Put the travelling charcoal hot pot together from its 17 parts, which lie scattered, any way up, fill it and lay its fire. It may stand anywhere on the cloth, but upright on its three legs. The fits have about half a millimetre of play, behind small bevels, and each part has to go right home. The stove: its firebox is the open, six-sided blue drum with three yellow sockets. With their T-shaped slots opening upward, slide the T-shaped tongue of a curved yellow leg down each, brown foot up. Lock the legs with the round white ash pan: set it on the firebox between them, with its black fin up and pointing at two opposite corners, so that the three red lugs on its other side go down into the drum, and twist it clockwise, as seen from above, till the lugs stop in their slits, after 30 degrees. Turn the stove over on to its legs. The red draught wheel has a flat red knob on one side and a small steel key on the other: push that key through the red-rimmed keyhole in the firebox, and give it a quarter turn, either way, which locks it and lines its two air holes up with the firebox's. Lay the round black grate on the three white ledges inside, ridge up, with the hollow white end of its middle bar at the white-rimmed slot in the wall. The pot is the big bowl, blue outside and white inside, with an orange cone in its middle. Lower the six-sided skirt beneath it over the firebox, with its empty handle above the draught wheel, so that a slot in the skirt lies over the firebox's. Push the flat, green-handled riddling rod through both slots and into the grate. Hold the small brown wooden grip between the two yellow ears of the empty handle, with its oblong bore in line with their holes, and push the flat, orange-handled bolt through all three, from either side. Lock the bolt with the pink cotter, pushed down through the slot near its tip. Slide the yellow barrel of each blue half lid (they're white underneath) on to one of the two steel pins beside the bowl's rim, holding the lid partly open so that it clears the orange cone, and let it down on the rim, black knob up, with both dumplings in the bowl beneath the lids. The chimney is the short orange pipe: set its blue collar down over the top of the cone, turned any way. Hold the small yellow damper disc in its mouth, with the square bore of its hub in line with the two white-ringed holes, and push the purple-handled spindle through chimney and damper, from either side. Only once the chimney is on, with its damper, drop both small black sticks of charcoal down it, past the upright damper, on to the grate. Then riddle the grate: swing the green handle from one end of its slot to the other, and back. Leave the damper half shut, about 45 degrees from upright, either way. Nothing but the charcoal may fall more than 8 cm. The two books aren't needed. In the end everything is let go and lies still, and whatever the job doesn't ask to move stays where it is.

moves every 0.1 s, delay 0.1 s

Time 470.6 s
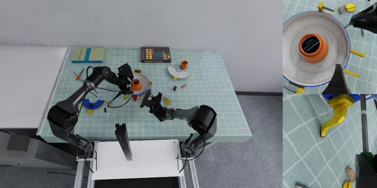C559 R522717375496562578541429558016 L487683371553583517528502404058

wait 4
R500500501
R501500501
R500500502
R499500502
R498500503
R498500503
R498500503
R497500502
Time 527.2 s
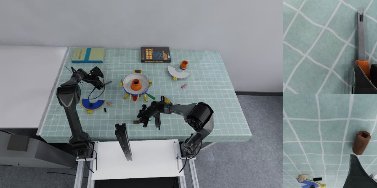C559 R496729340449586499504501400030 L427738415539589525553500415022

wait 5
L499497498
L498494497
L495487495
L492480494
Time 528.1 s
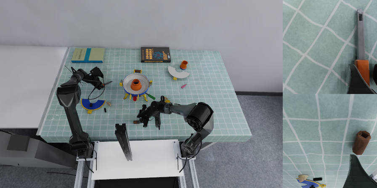C559 R496729340449586499504501400030 L426739414539589524553500415026

L492478495
L494481494
L496487495
L498491496
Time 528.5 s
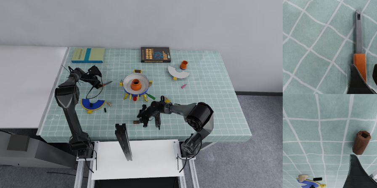C559 R496729340449586499504501400030 L424734414539588526553501415026

L499493497
L499493498
L499493498
L499493498
L499493497
L499493498
L499494498
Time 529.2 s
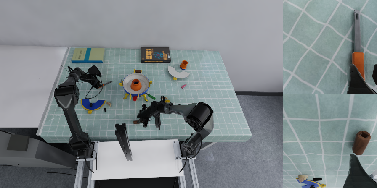C559 R496729340449586499504501400030 L424733413539589525553501415026

L499495498
L499495499
L499496499
L499496499
L499496499
L499496499
L499496499
L499496499
L499497500
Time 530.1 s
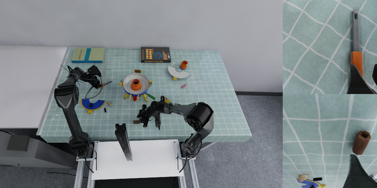C559 R496729340449586499504501400030 L424733413539589525553501415026

hold
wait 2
L500497500498500501508
L501496499497501503508
L500492497495501507500
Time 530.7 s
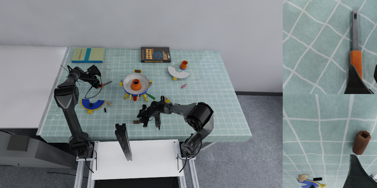C559 R496729340449586499504501400030 L423732413538589524553500415031

L499490495493502510500
L498487495492501513500
L496485496492500514500
L495488497494499512500
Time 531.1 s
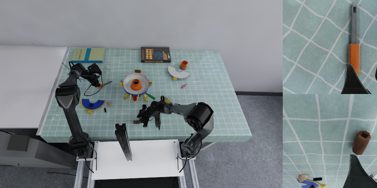C559 R496729340449586499504501400030 L422729412528595517552500415033

L496491498496499509500
L499495498498499505500
L501498500
L503499501
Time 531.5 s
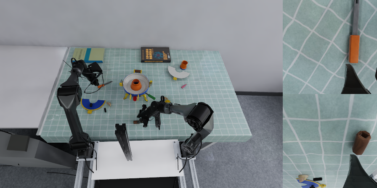C559 R496729340449586499504501400030 L420726411518597513554501416033

L503499501
L504499501
L504499501
L504499501
L504499501
L503499501
L503499501
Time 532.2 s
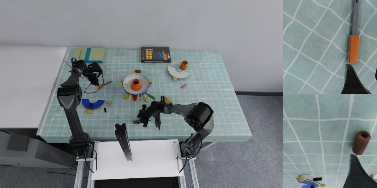C559 R496729340449586499504501400030 L420726411518598513554501416033

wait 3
L502501502
L503503503
L506507505
L509512507
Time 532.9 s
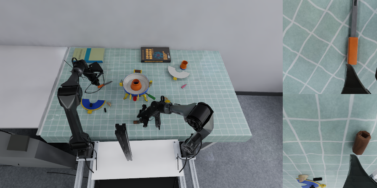C559 R496729340449586499504501400030 L421726411518598513553501415033

L511518508500501500500
L512523509
L507519508
L505519507
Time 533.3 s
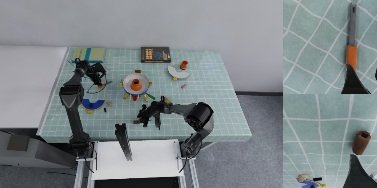C559 R496729340449586499504501400030 L425729412518598512552501415033

L504519507
L503517506
L503517504
L502517503
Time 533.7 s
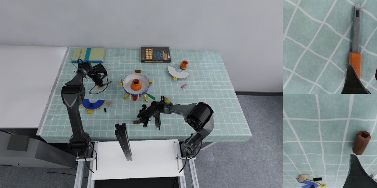C559 R496729340449586499504501400030 L426732413518598512552501415033

L502517503
L502516501
L502516500
L502517500
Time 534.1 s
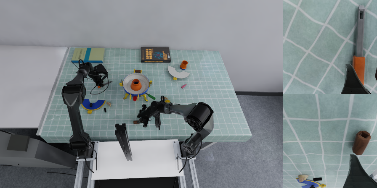C559 R496729340449586499504501400030 L426735414518598513552502415033

L502516500
L502515500
L502513499
L501511499
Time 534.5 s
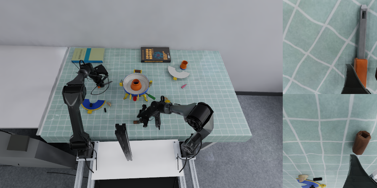C559 R496729340449586499504501400030 L427736415517598513552502415033

L501510499
L501510499
L501510499
L501510499
L501510499
L501510499
L501509499
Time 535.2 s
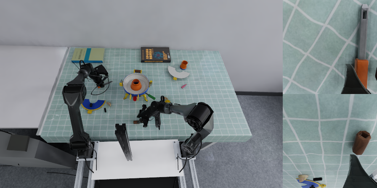C559 R496729340449586499504501400030 L427737415517598513552502415033

L501505499
L501502500
hold
hold
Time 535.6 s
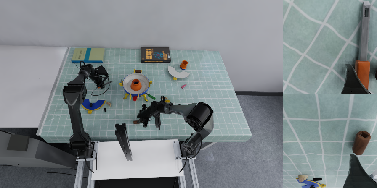C559 R496729340449586499504501400030 L427739414517598512552501415033

L501500500500500499467
L501500500500500499467
L501500500500500499482
L500500500500500500486
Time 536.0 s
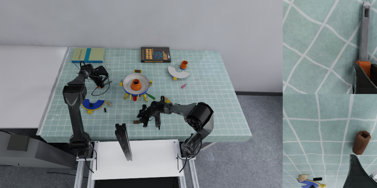C559 R496729340449586499504501400030 L427739414518598512553501415015

L500500500500500500486
L500500500500500500486
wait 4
L499497500
L499494500
L498486499
L498478499
L498470500
L497464500
L496468500
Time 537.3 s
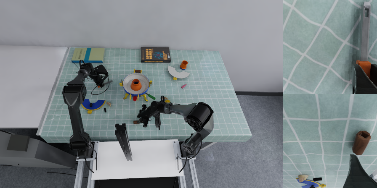C559 R496729340449586499504501400030 L427735414519598512552500415015

L495475499
L495483500
L495487500
L496489500
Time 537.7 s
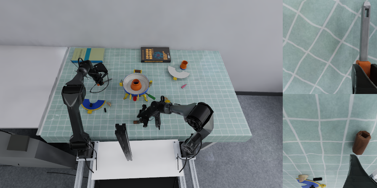C559 R496729340449586499504501400030 L428730414519597512552500415015

L496490501
L495490501
L495490501
L496490501
L496490501
L495490501
L495490501
L495490501
L496490501
L496490500
L497491500
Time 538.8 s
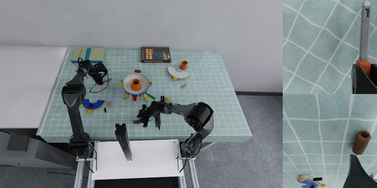C559 R496729340449586499504501400030 L427730414519598512552500415015

L497492500
L497493500
L497494500
L497494500
L497494500
L497493500
L497493500
L497494500
L497494500
L497494500
L497494500
R502498502502499500500 L502489499501498499490
R503495505503497500500 L507485498501496498490
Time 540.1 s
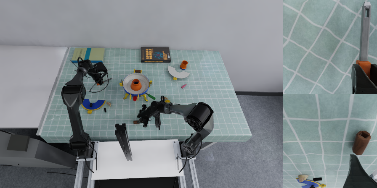C559 R496729340449586499504501400030 L427729414519598512552501415015

R507490512507493500500 L516477494501492495490
R510487516510490500500 L523472490501489493490
R509488514509491500500 L524477490500490493490
R510488514510490500500 L528476488499490491490
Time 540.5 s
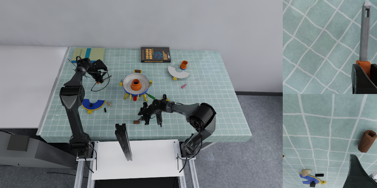C559 R499726344449586502509508401030 L430721413520597516560501420015

R512487515511489500500 L529475486499489490490
R513486516512488499500 L531473484499488490490
R514485517513488498500 L532471483499488489490
R515485517513488498500 L532471481498488488490
